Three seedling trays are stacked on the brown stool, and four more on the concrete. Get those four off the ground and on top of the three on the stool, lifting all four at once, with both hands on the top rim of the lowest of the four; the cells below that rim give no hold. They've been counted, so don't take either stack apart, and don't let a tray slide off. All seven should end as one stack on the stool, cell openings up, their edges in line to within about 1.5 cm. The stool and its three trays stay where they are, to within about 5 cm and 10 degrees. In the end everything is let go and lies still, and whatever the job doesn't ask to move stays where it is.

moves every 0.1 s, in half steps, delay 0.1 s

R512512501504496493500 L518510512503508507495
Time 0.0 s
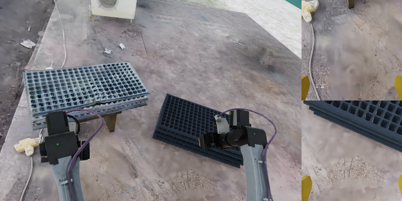C543 R606669377492588548598499519093 L461670344491589544598499522093

R524522501507494487500 L537522525507514514495
R536532504511490480489 L555532537512522521491
R546524506518488475489 L558522542520522527493
R547514511522488474494 L547508546526518529500
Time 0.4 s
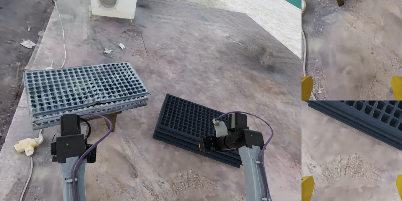C543 R609677376495589546597493523083 L471678347493590544600504508083

R546512513523486472493 L544506551529514527493
R548514515523486472493 L545508555529514527493
R548514515523486472500 L545510555527514527500
R550514515523486472493 L547508556527514527493
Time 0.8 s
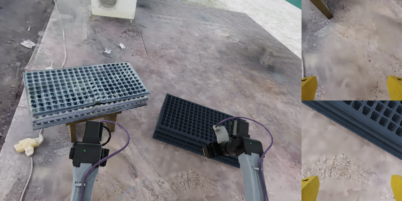C543 R616683376502586550594482527076 L482684354489585551598516493076

R550512515523484470493 L546504558529514525493
R550512515523484470500 L549506556529514525500
R550512515523484470493 L550508559529516525493
R549512517525484471493 L554512561529518527493
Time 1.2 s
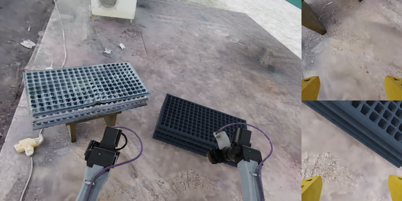C543 R623689376509583555590469532067 L492689360487579559594528483066

R547510517525484471500 L555514564527518527500
R547508519525484471493 L557518564525518526492
R547506521525482471493 L557518564525520526493
R544506522525480471500 L557516564525520526500
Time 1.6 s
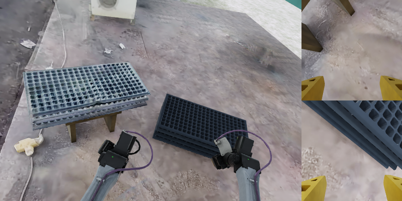C543 R631695376517578560584457534057 L503695367486573567588541474056

R542506522525480471492 L561516563525522526493
R540504523527478471492 L563516564527522527493
R540502523527478471500 L562514561525522526500
R540500523527478471493 L564514562527522527493
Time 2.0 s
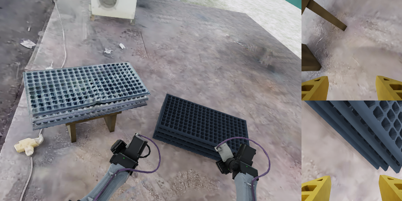C543 R639702375522573565576446536049 L513702374487567574577553465050

R539500525527478469493 L566514562527522527493
R537498525527478471500 L563514557525522524500
R537498525527478469493 L563516557525524524492
R541498528528478467493 L565514558525524524493
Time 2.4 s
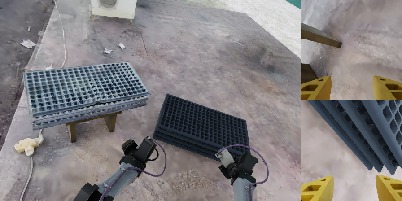C543 R646708376525567570567436537040 L524707381490560580565564460039

R537500527526478469500 L563514555525524524500
R539506527526476469493 L566516554525524524493
R539504527526476467493 L567512556527526525493
R535502526526478469500 L564506553526524522500
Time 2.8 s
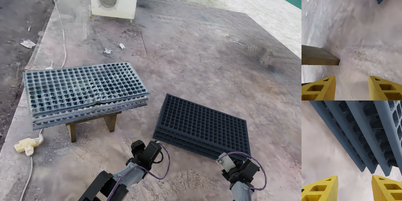C543 R652714376528559576556426537030 L533715388495554584550574456030

R535500528526476467500 L567504556526526522500
R536498531526476465500 L573498560528528523500
R533494528526478467500 L569488559529526519500
R531496527526478465500 L575488560530528519500
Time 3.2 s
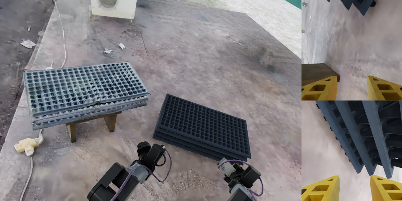C543 R658721377528553580546419537030 L541723394499549587533583454030

R535494528529476462500 L578492561530532519500
R530492523526480465500 L570490553527530514500
R525490524524480465500 L569494549525530516500
R523482526527478463500 L567492546525530516500
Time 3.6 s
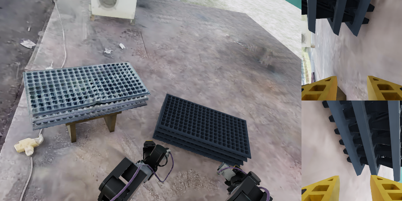C543 R663726379528544585534412534030 L548728400505543590516589457030

R523486524524480465500 L567490548526530514500
R515484516521484472500 L554486535521524509500
R509478516521484472500 L547486529519522508500
R507478516518486475500 L543482528519520506500
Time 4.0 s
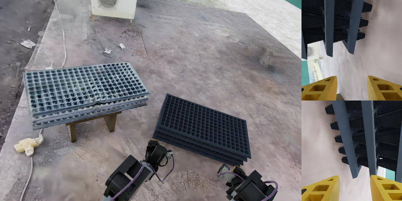C543 R667728381528534590521407529030 L554731405513538592503592461030

R505488513515486479500 L540486530517518506500
R506490512515488481500 L535490526515516506500
R506488510514488483500 L531492526513514505500
R506486510512490484500 L530488523514514503500
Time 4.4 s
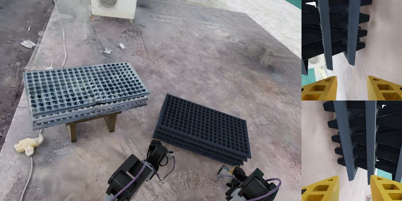C543 R668731382527531591515405527030 L557732407517536592495593464030

R506482512512490484500 L528488523514512501500
R507484514512490484500 L528490523514512501500
R508488512511490486500 L526490522514512501500
R508484510511492488500 L522486519513510499500
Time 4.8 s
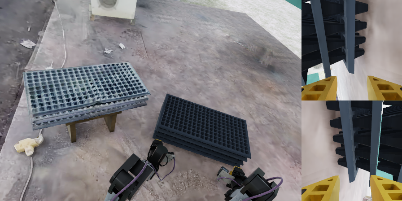C543 R668732382526529592512404526030 L559734408520535591491594466030

R508476510511494488500 L517482516511506496500
R506474512510494490500 L515478516509504496500
R504478509508494492500 L512478517510504494500
R504482509508494494500 L513480515510504494500
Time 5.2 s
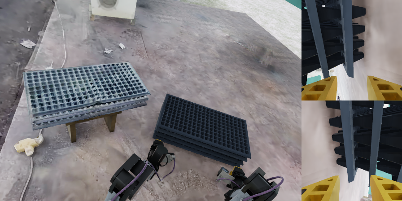C543 R669731382526526593509404525030 L560734408521535591489594467030

R504484509506494493500 L511482515510502494500
R504484509508494494500 L511482515510502494500
R504484509506494493500 L511482515509502496500
R504484509505494495500 L509484514507502495500
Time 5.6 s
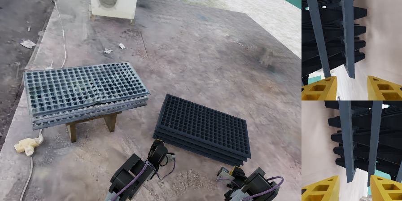C543 R669731383526526593509403525030 L560733408522534591489594467030

R504484509505494495500 L509484514507502495500
R503486507507496495500 L509482514508502494500
R503486507505496495500 L511484515508502494500
R503486507505496497500 L509484514507502495500
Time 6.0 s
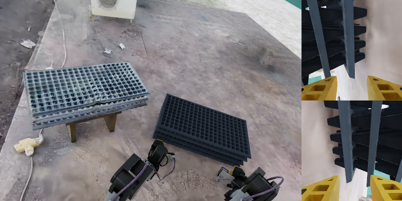C543 R669731383526525593508403524030 L560733408522534591489594467030

R503488507505496497500 L511482515508502494500
R503488507505496497500 L509484514507502495500
R503488507505496497500 L509484514507502495500
R503488507505496497500 L509482514508502494500
R503488507505496497500 L509484514507502495500
R501488506505496497500 L509484514507502495500
R501490504505496497500 L509482514508502494500
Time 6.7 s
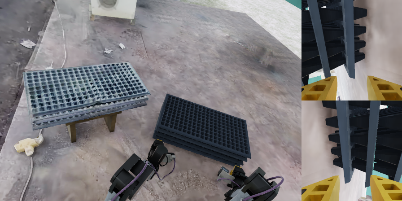C543 R669730383525524594507403523030 L560733408522534591489594467030

R502494502 L509484514507502495500
R502496500 L509484514507502495500
L509484514507502495500
L509484514508502494500
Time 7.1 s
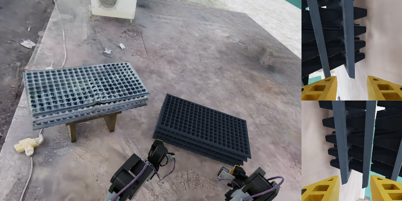C543 R669730383524523594506403522030 L560733408522534591489594467030

L509484514507502495500
L508486512507502495500
L506488512507500495500
L506490512507500495500
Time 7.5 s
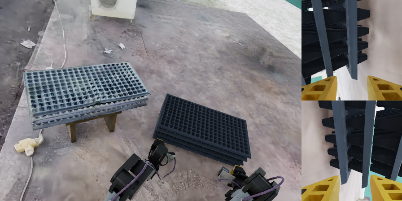C543 R669729383524523594506403522030 L561733408522533592490594468030

L506490512505500495500
L506490512505500497500
L506490510505500497500
L506492510505500497500
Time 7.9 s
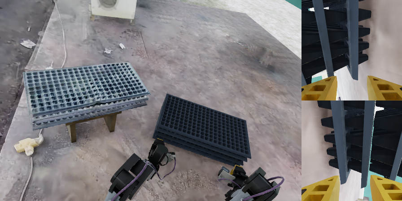C543 R669729384524523594505403522030 L561732409522533592490594469030

L504494509
L504494509
R498510500498500502500 L504498509
R498518500 L506502512
R500532502493500503500 L505510515
R501540506491500502500 L504516517
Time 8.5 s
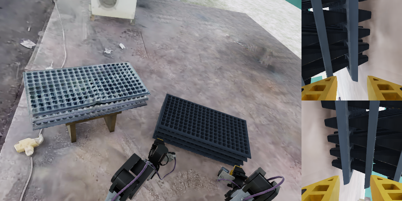C543 R669732383524525594508403523030 L561734409522533592490594469030

R505536515492500500500 L505516524
R507534524492500498500 L506514528505500497500
R508526528495502497500 L505504532507500495500
R505522532 L505498530507500495500
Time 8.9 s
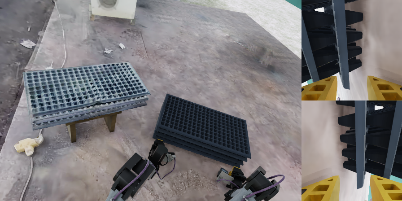C543 R671736387523526594507403525029 L562737413522532592490595469030

R502522525 L506496526507500495500
R501524521493504503500 L505498524507500497500
R502522519495504505500 L505498524507502497500
R502522519495504505500 L504498526507502497500
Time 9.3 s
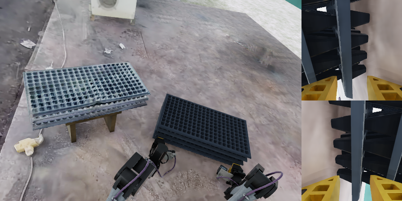C543 R672736391522524595504403523029 L563737416522530593491595471030

R499522512494506507500 L501498521507500497500
R498518510494506507500 L502498519
R498516510494506507500 L502498517
R498514510494506507500 L503498515
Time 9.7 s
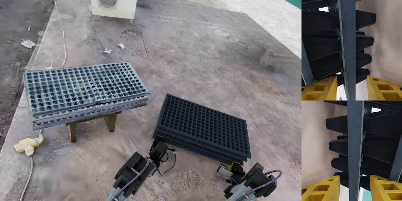C543 R672736392522523595503403523029 L564737418522528593492596473030

R497512512496504507495 L501498515504500499494
R498508510496504507495 L499500514504500499494
R498510508496504507493 L499500512502500498492
R497510505496504507495 L498502510502500498495
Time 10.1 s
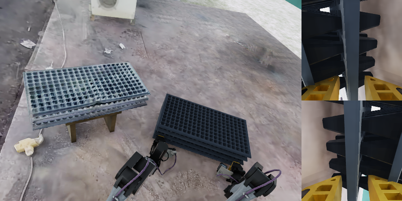C543 R673736393523523595503403522023 L564737419522528594492596474022

R497512505494504507500 L498500508
R497514503494504507500 L498500508
R497512503494504507500 L501500506
R497512503494504507500 L501498506
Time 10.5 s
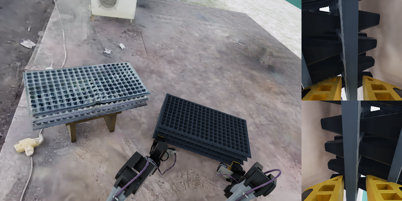C543 R673736394523522595503403522020 L564737419522528594492596474020

R497512503494504507500 L499498506
R497514503494504507500 L499496504
R497514503494504507500 L501496504
R498512502496504507500 L499496504
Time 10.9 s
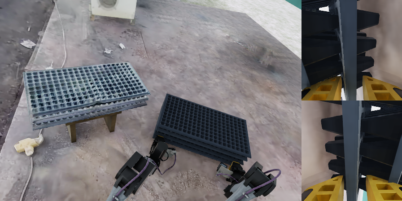C543 R673736394523523594504403523020 L564737420522528594492596474020

R498510502497502505500 L501496504
R498510502497502505500 L501496504
R498510502497502505500 L501498504
R498510502497502505500 L501496504
R498510502497502505500 L501496504
R498510502497502505500 L501496504
R498510502497502505500 L501496504
R498510502497502503500 L501496504
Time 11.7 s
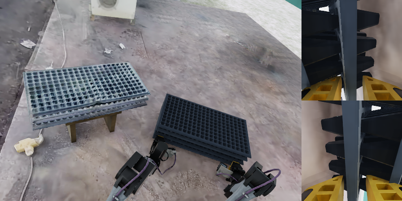C543 R673736394524523594505403523020 L564737420522527594492596474020

R498508500 L499496504
R498506500
R498506500
R498506500
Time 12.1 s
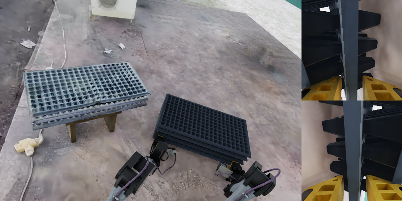C543 R672737394524524594506403523020 L564737420523527594492596474020

R498506500
R498506500
R498506498
R498504498
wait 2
R498502498498500502480 L500498500500500500480
R498502498498500502480 L500498502500500500480
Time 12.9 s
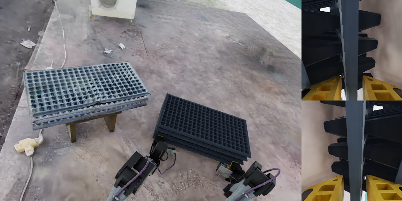C543 R672736394524523594505403523011 L564737420523526594493597475012

R498506498497500503489 L498504500500500502488
R498506498497500503489 L500504500500500502488
R498506498495500503489 L500504500500500502488
R498502498500500502490 L498498500502500500490
R498496498504500501490 L500492498504500499490
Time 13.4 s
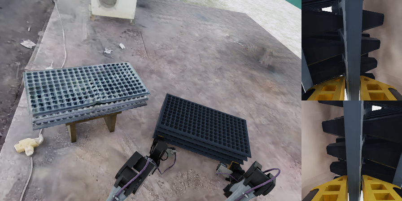C543 R672736395524523594505403523011 L564737420523525594493597475012

R498482498511500498490 L500480500513500497490
R498470498519500496490 L498466500519500496490
R500452500522500495490 L498450498522500495490
R500438502522500495490 L499438496522498495490
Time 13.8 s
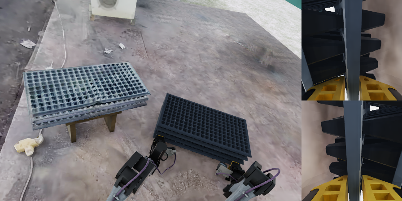C543 R673735395524519595505402519011 L565735421524521595494598480011

R501428506522498495490 L497430495522496495490
R502420511524496495490 L497420493522494495490
R502410517524494493491 L497414493522494495490
R503404521526492494491 L498408491522492495490
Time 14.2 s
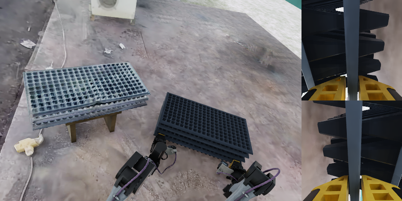C543 R673730396524514596504401514009 L565731422524514596496599487010

R503410523524492495491 L496410491519492496491
R503414521524494495492 L496412491519490496491
R505414515524494495492 L494412490519492498491
R506416512524496495492 L496412491517492498491
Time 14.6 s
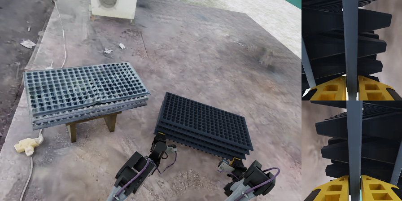C543 R673729398522513597503401513009 L564729422523512597497599489009

R504416509524496495492 L496414491517492498491
R504416509524496495492 L496414491517492498491
R504416509524496495492 L496414491517492498491
R504416509524496495492 L496414491517492498491
R504416509524496495492 L496414491517492498491
R504416509524496495492 L496414491517492498491
R505422507524498495492 L495420493517494498491
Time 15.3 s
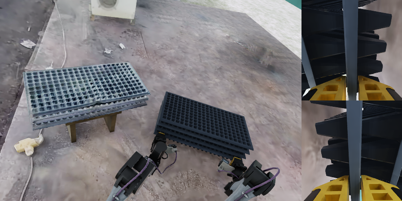C543 R673726399521511597503401510009 L564726422522510597497600491009

R503438503517498496492 L497438495513496497491
R504460501513500495492 L498466498507496497491
R502478498507500495492 L497488497
R503484497507500495492 L498492498
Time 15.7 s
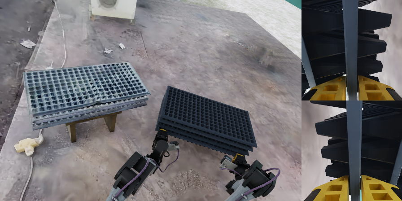C543 R673720400520506598503400505009 L564719421521504598497600496009

R503484497507502495492 L498492498
R500484498507500495492 L498492498
R500484498507500495492 L498492498
R503484497507502495492 L498492498
R503484497507502495492 L498494498
R503484497507502495492 L498494498
R503484497507502495492 L498494500
R503484497507502495492 L498494500
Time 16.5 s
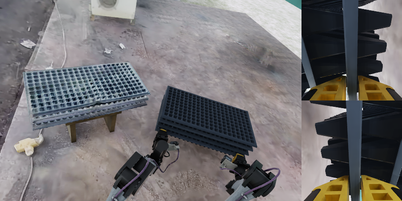C543 R673720400520505598503400505009 L564719421520504598497600496009

R503484497505502495492 L498494500
R503488497
R500492498
R500492498
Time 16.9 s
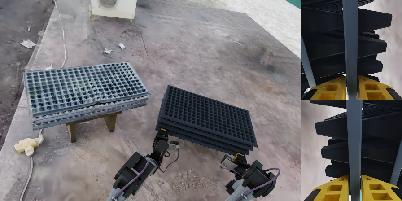C543 R673719400520504598503400504009 L564718421520503598498600497009

R500492498
R500482498 L498490500
R502472498505502495492 L500480500500500498491
R503440497507502495492 L500450500502500498491
R503414497507502495492 L500426502502500498491
R503382497505502495492 L500392502502500498491
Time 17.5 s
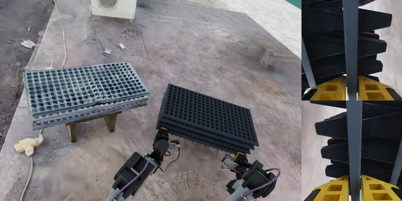C543 R673713400520500598502400500009 L564712421519500598499600500009

R502368498 L502374502
R504366501 L501366504498502502491
R505370503496502501492 L505366507495502503491
R501378504493502503492 L498370508493502505491
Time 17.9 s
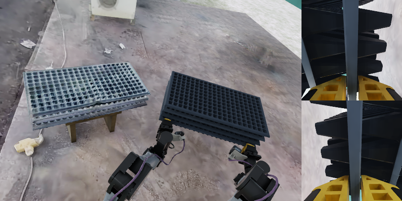C543 R672686399519494598499400494009 L563688420519494598501600506009

R495386505491500504492 L490376506488500506491
R482388508489498504492 L475382501488498506491
R469388511487496503492 L464382496487498505491
R449390515487494503492 L446388492487496505491
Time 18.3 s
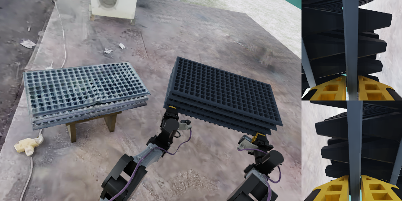C543 R670664400518493598499400493009 L561665419517494598501600506009

R437394516487494503492 L435390489487494505491
R420406519487492501492 L417406485489494504491
R412418519487490501492 L408418481487492503491
R412446517487490501492 L408448479487492503491
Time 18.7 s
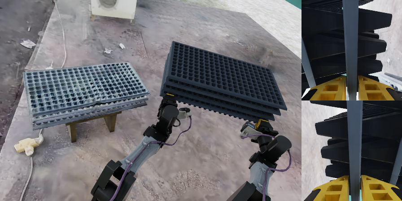C543 R658644403511493599500400493009 L548644415511494599500600506009

R419468514488492499492 L416470481489494502491
R426482512490494498492 L422490484489494502491
R447492508491498496492 L446506492490498498491
R445496508491496496492 L445514491492498498491
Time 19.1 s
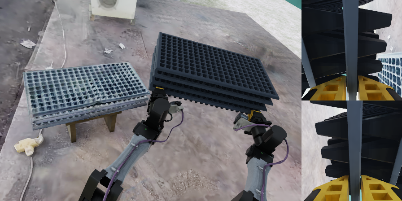C543 R645640406504495600503400495009 L534637410504496600497600504009

R437494508493496494492 L437518490493496496491
R422494511495494493492 L424516485495496497491
R439492507497496493492 L441510491
R442492503497498493492 L443512491497498497491
